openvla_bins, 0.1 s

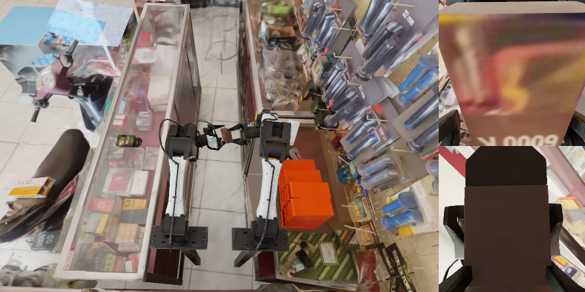R 48 -51 1136, -94 11 32, 20 95 25, 51. L 21 -59 1171, 90 -29 32, 20 94 27, 79. Camera 1119, 2 -51 -86

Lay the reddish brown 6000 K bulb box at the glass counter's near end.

128 128 128 128 128 128 95 128 128 128 128 127 128 200
